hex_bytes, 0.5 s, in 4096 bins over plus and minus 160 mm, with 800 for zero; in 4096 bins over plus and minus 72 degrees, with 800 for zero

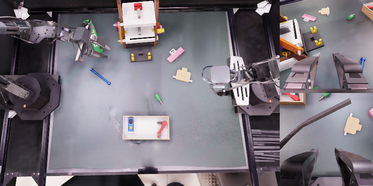R 264 616 148, -34 94 -1, -2 0 100, 29. L -138 710 324, 84 52 -17, -26 10 -96, 24. Camera 802, 0 98 21, 100 0 0

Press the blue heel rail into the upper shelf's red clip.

8008008008008008007587D5C1193263651E925895
